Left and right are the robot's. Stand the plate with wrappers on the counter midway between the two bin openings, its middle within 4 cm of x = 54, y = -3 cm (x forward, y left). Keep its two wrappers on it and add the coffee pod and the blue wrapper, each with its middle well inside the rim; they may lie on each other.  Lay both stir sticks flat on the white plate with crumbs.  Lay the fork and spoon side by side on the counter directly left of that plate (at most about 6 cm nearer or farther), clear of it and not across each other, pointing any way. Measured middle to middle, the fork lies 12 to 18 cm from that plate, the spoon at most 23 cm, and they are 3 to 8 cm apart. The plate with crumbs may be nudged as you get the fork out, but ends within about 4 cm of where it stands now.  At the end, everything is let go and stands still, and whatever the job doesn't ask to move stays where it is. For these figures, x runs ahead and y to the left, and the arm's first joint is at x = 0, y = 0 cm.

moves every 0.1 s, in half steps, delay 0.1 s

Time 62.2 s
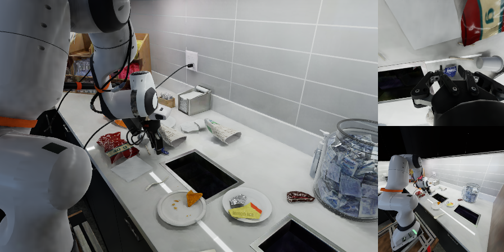C526 R466643476508599510453495588054e444500386

R501504508
R501502506
R501502506
R499502506
R499502506
R499500506
R501500506
R501502506
R501502506
R499502504
R499502504
R499504506
R499504508
R499504508504500499460
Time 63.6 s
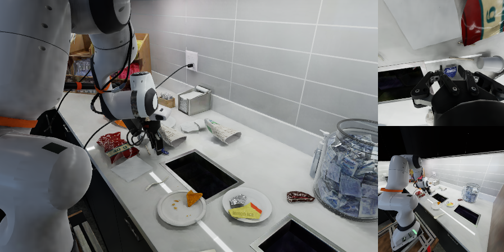C526 R466643477509599510453495588054e444501387

R499504508504500499460
R499504508504500499460
R499502506504500501460
R499502506504500501466
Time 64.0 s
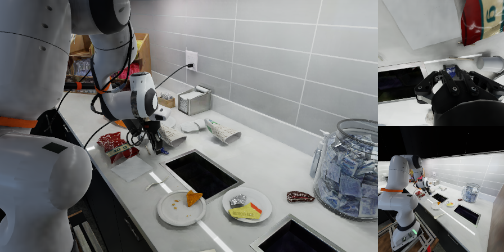C526 R466644477509599510453495588033e444501387

R501502506504500501467
R501502506504500501467
R501502506504500501467
R501502506
R501502506
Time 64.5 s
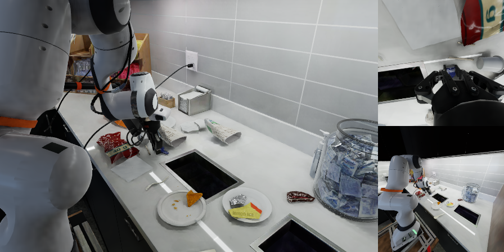C526 R466644477509599511453495588033e444501387

R501502504
hold
R499484492
R497466484
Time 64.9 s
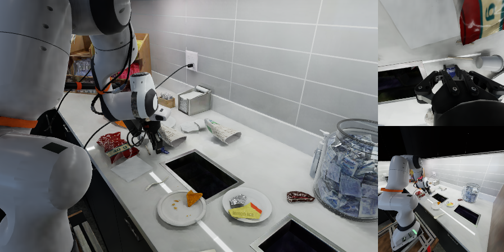C526 R466644478509599512453493588033e444501387

R505438471
R512414455498498502490
R514414424494496503490
R514424398492496503490
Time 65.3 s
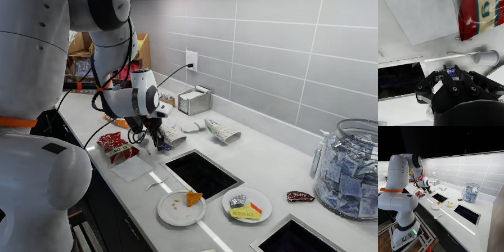C526 R469637477509599514453492588033e445498383

R509440384492494503490
R501460376493494505490
R497474372493494505490
R494482371493494507490
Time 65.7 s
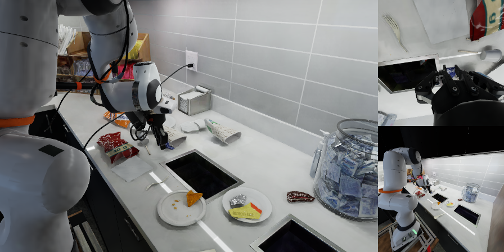C526 R473632464509599511453495588033e445491374

R490484402497494505490
R499484407499494504490
R505484406499496504490
R515486395499496504490
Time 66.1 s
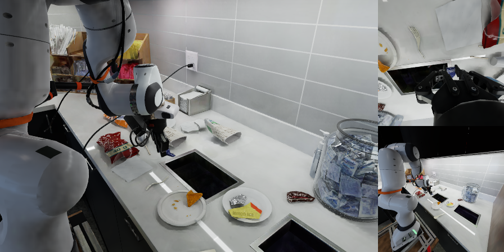C526 R474632451508599509452496588033e445487367

R511484415499496504490
R517484416499494504490
R521482415499494504490
R529484405499494504490
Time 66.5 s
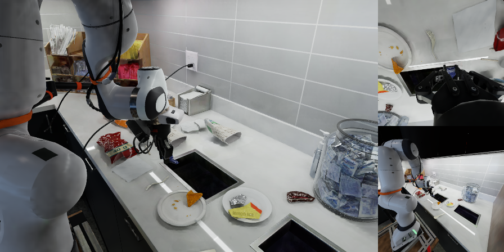C526 R479632440506600507451497587033e446484362

R520484423
R526484422
R530484421500494502490
R539486412498494502490
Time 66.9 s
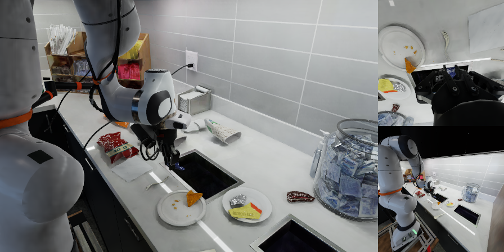C526 R485632431505600506451497587033e446483357

R529486427
R534486429
R538486430501496504490
R547486424499494504490
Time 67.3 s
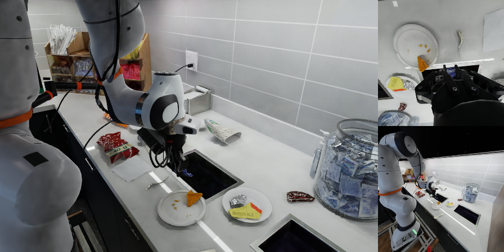C526 R492632421504600505450498587033e447482354

R535486439
R539486438
R541486437499496504490
R552486431497494505490
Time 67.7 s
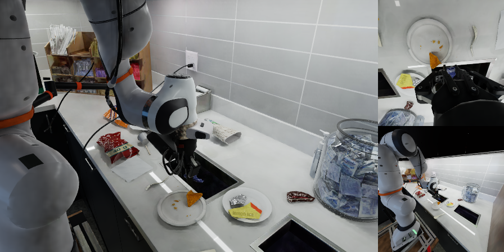C526 R501631414504600504449498586032e449481351

R538486444497496505490
R543486447497496505490
R549486454497494507490
R562486452497494507490
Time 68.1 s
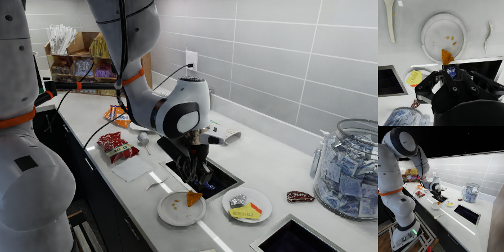C526 R509631406504600503448500586032e451481350

R550486462497494507490
R556490463497496507490
R559496467497496507490
R571498465497494507490
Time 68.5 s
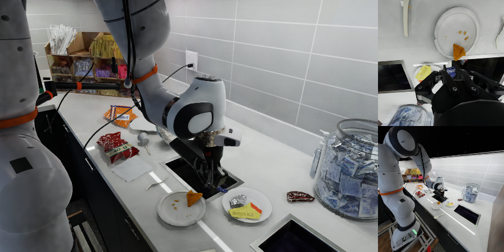C526 R519629399504600502448500585032e453482348

R554500474497494507490
R560502471497494507490
R560504473498494509490
R558502473498496509490
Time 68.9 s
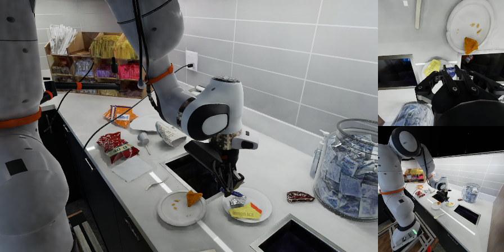C526 R529629394503600501447501585032e457483349

R556514475498496509490
R545522479497496507490
R532526488499496506490
R515530495499496506490
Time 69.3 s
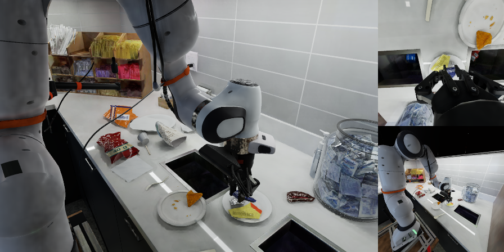C526 R537631390502600499446502584032e461485351

R506528501501496506490
R501526504
R501520506
R501518506
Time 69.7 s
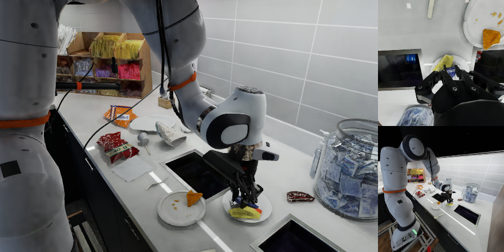C526 R538636389500600498446502584032e464487353

R499518508
R499518508
R499518508
R499512508
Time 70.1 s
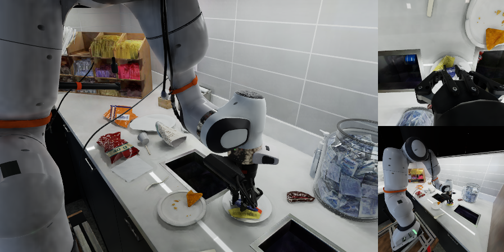C526 R538638389500600498446502584032e466489355

R499508506
R499502506
R499500508
R499498508
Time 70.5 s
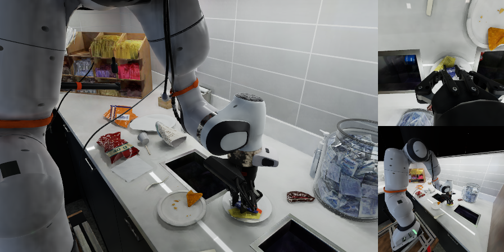C526 R538639389500600498446502584032e467489355

R499498508
R497498507
R497500507
R497500507
R497500507
R497500507
R497500507
R499498506
R499498504
hold
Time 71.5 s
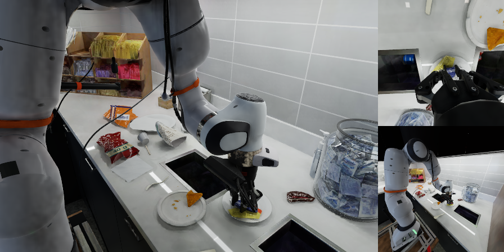C526 R538639390500600500445500584032e467489355

hold
hold
R500500500500500500516
R500500500500500500516
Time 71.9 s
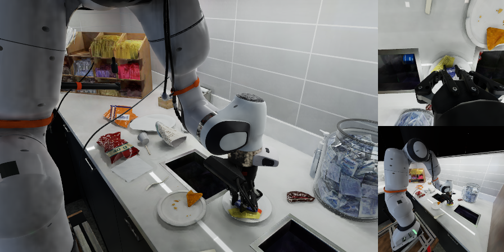C526 R538639390500600500445500583032e467489355

R500500500500500500516
R500500500500500500510
hold
hold
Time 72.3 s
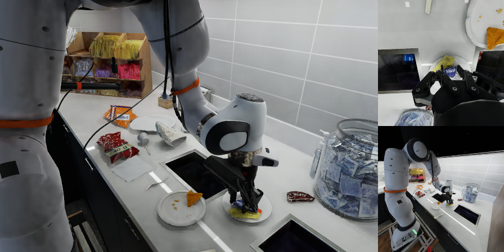C526 R538639390500600500445500583048e467489355

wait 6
R500480500
R500460500
R480448481498506502486
R458438459497510505486
R435448437495514505488
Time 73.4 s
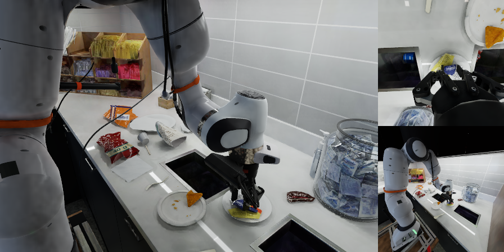C526 R538636390499600500446499584037e465488353

R416460420495516505500
R410472419495516505500
R404480418495514505500
R406482420495514505500
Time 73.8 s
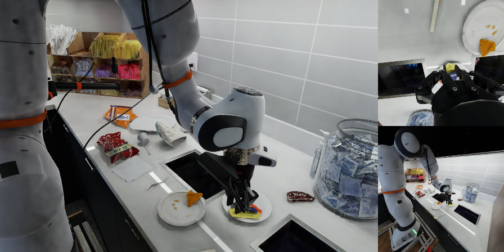C526 R530633380497600499452499587034e459483347

R411484423496514503500
R413484423496514503500
R413486423498516502500
R417488426498516500500
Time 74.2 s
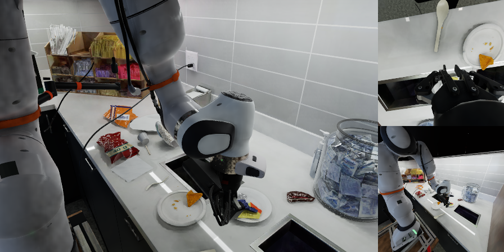C526 R519633370493600498457499590034e453480341

R422492431498514500500
R430496440498512498500
R440496450500510498500
R448498459500510498500
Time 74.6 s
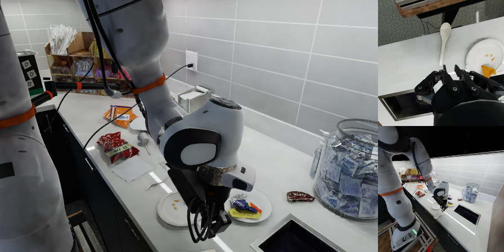C526 R511633361492600497462500592034e448478336

R458496469500508498500
R465496474500508498500
R470498479500506498500
R472498479500506498500
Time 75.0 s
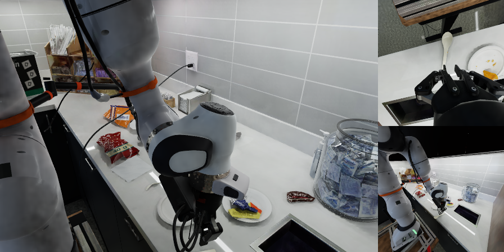C526 R507634358491600497464499593034e446478333

R474500480
R474500480
R474500480498506498500
R477498484
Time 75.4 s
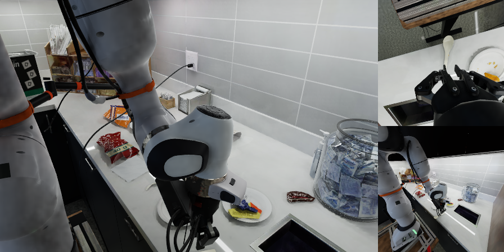C526 R505635356491600497465499594034e446478333

R479496488
R484494491
R486492492
R487492494
